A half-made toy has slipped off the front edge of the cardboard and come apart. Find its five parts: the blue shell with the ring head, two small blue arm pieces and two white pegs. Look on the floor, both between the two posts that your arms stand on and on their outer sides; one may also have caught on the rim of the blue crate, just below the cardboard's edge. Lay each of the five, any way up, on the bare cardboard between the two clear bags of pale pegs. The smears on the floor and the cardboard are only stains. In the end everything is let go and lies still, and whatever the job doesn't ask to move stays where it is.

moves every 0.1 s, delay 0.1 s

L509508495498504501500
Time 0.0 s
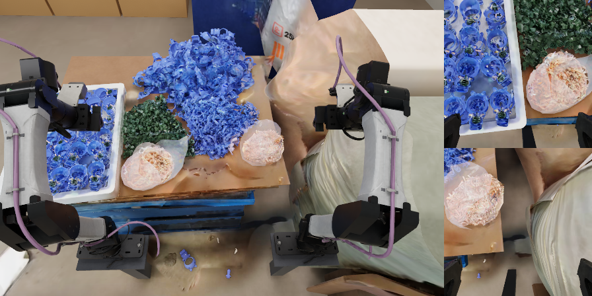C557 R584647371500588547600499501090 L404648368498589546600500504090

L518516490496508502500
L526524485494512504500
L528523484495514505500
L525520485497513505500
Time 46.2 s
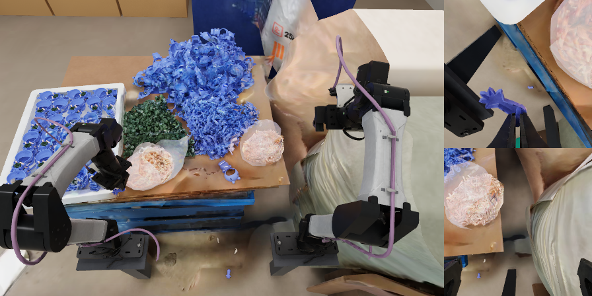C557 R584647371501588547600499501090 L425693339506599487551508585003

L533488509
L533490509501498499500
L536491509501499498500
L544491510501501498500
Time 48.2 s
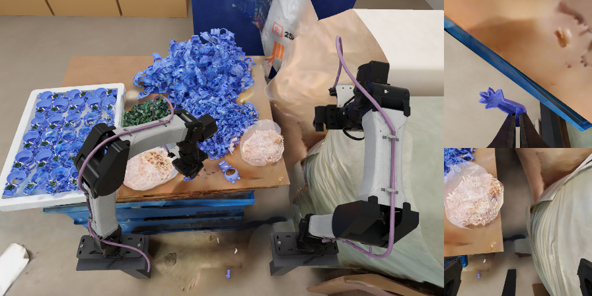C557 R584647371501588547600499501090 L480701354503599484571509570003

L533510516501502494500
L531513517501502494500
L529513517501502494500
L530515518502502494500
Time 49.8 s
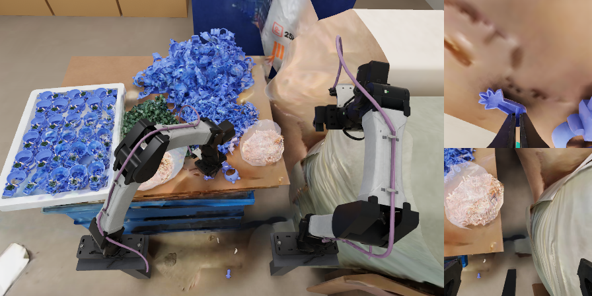C557 R584647371501588547600499501090 L496719364508599486575504566003

L510499502500501497500
L510499502500501497500
L509499502500501497500
L510499502500501497500
L510499502500501497500
L510499502500501497500
L509499502500501497500
L510499502500501496500
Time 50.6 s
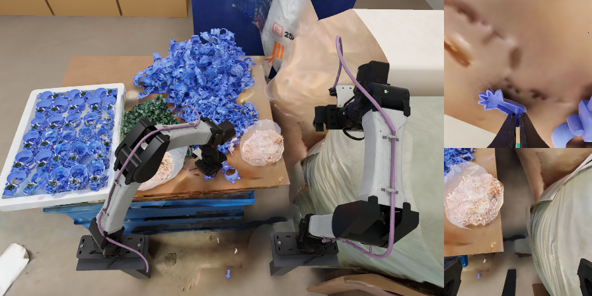C557 R584647371501588547600499501090 L496719364508599486575504566003

L508499501500500497500
L508499501500500497500
L508499501500500497500
L508499501500500497500
L508499501500500497500
L508499501500500497500
L507499501
L505499501
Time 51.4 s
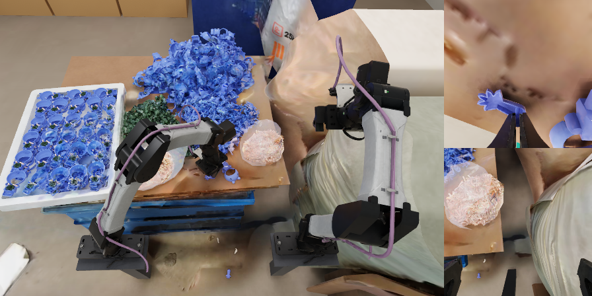C557 R584647371501588547600499501090 L497720364509599485575503566002

L503499501
hold
hold
hold
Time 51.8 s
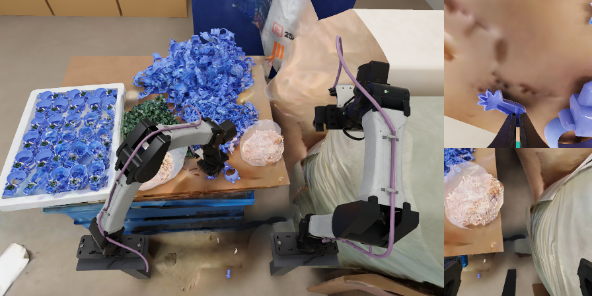C557 R584647371501588547600499501090 L499719364511598485576502565002

L498499500
L498499500
L498499500
L498499500
L498499500
L498499500
L498499500500500501519
L498499500500500501519
L499499500500500500512
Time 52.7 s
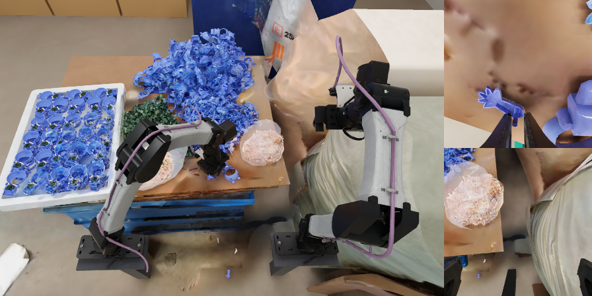C557 R584647371501588547600499501090 L499720364511598486576501565015

hold
hold
L498499500
L498489496500504501500
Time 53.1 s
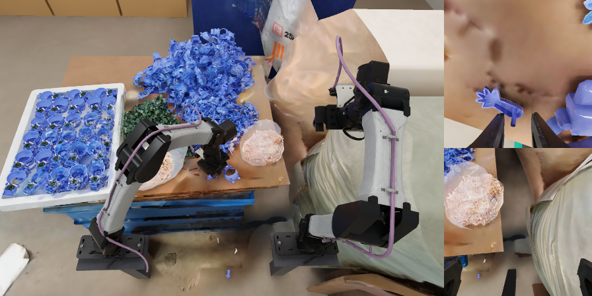C557 R584647371501588547600499501090 L499719365511598486576501565020

L497478493501508501500
L499476484502515502500
L499476477503521502500
L500479472504525502500
L498483472505527501500
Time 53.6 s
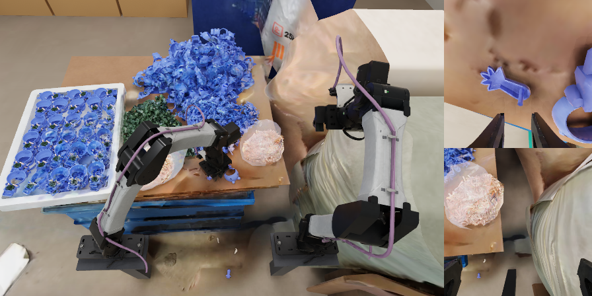C557 R584647371501588547600499501090 L501717359508598484584502554020

L494490471504528502508
L493496472504528503508
L494499474505528502508
L496499475505528501500
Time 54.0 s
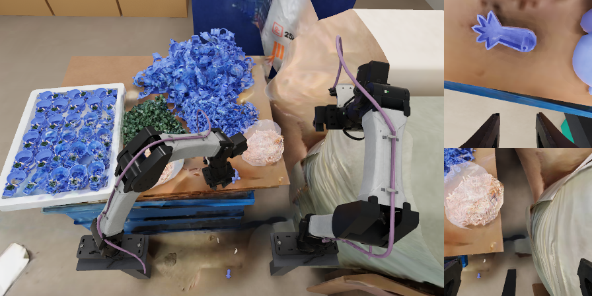C557 R584647371501588547600499501090 L502717349502599484596502529028

L497500477506528500506
L499500479506528499500
L498502480506529499500
L499504480506529499500
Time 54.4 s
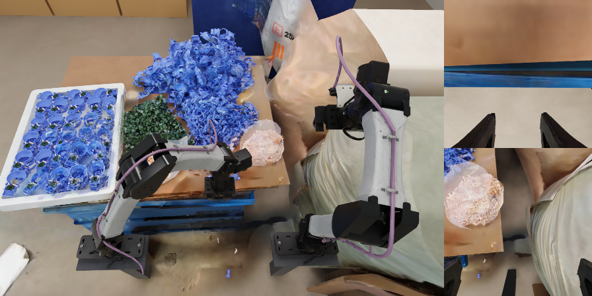C557 R584647371501588547600499501090 L502721339496599486600504501034

L499505482506529499500
L500506483506529499500
L500507484506529498500
L500509485505528499500
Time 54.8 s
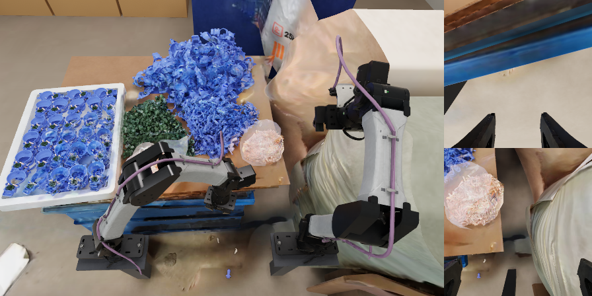C557 R584647371501588547600499501090 L502726331492599490596505472034

L499512486505528499500
L501514487505529499500
L499519487504529500500
L498522487504529501500
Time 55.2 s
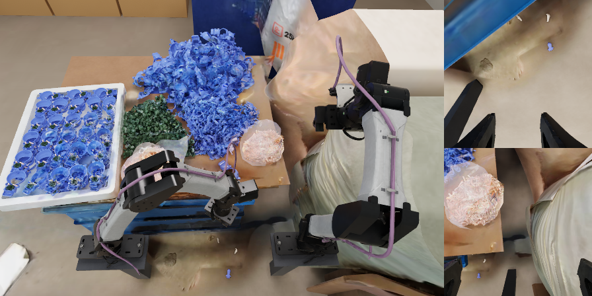C557 R584647371501588547600499501090 L503730324492599494584504446034

L497526489504529502500
L496528490503529502500
L496529492503529502500
L497529494503529502500
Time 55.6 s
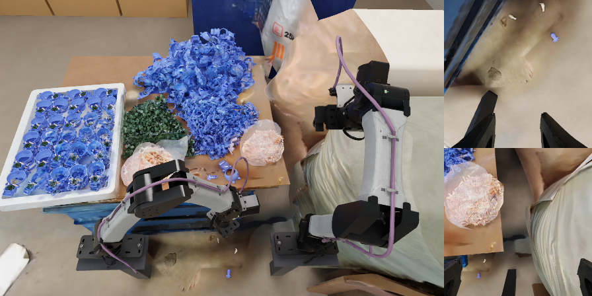C557 R584647371501588547600499501090 L503737319490599498565505424034

L497530496503529502500
L497531497503530502500
L497532499503530502500
L497533500503530502500
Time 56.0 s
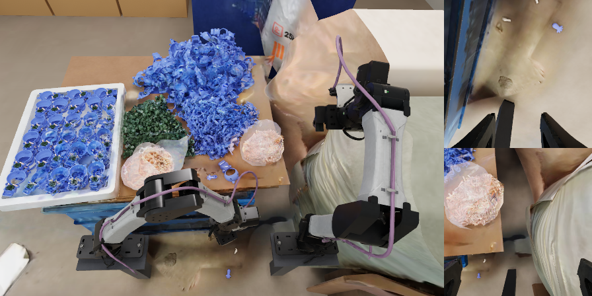C557 R584647371501588547600499501090 L503747316488599502541507409034

L497534502503530502500
L497534503503530502500
L497534505503530503500
L499535506503530503500
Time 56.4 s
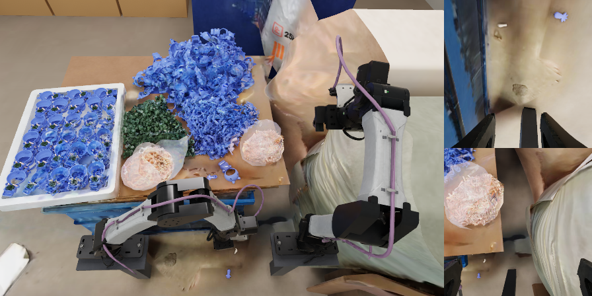C557 R584647371501588547600499501090 L502758315487599506514508401034

L501535508502530502500
L505534509502531501500
L506533511502531501500
L507534511502531501500
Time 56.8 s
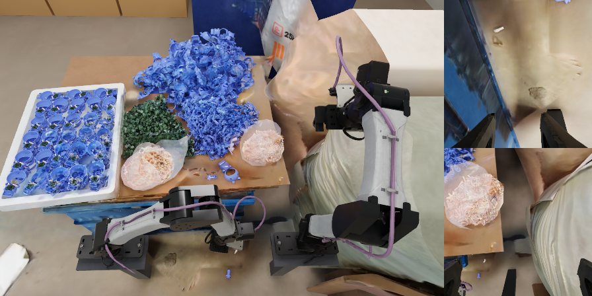C557 R584647371501588547600499501090 L501770315485598509485507401034

L506535512502531502500
L505535513502531502500
L505535514502530503500
L504535514502530503500
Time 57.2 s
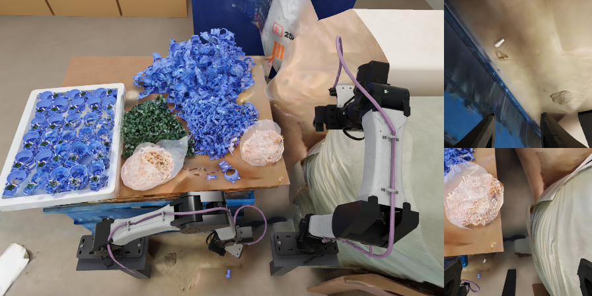C557 R584647371501588547600499501090 L502783317487598513457506410034

L505535514502530503500
L503535515502530503500
L503536516502530504500
L502536517503530504500
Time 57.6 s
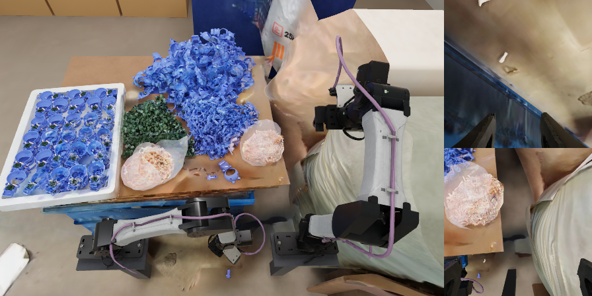C557 R584647371501588547600499501090 L504795319488598517433505426034

L502538518503530504500
L500538518503530505500
L499539518503528505500
L498535517503525505500
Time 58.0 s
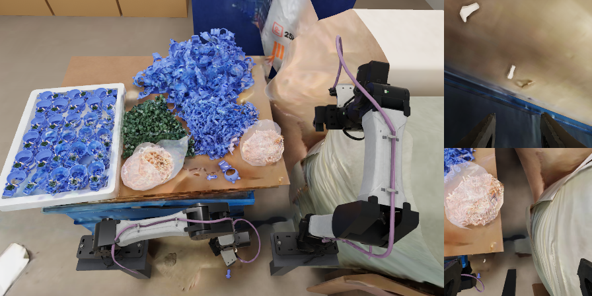C557 R584647371501588547600499501090 L505809323491597522414503449034

L498529515502521505500
L497523513502516504500
L497519512502512503500
L495515511502509503500
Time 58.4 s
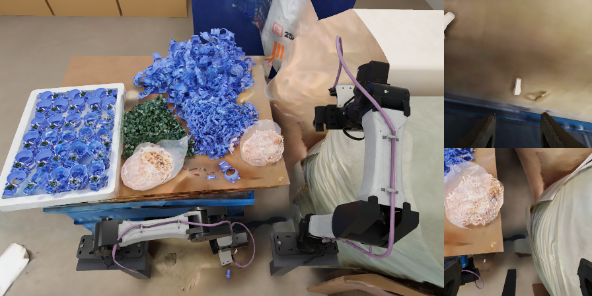C557 R584647371501588547600499501090 L505819326493597524406501467034

L494513510501506503500
L494510509501505502500
L494509508501504502500
L494508507501503502500
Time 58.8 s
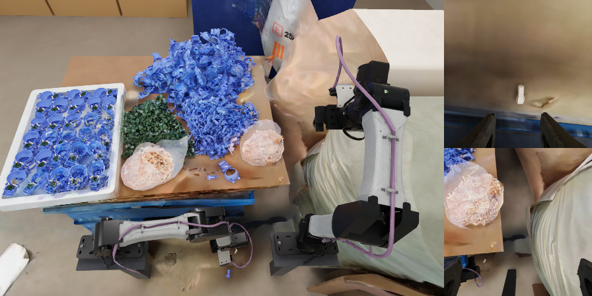C557 R584647371501588547600499501090 L505823327494596525404501473034

L494509507501503502500
L494509507501502502500
L493506507
L493503506
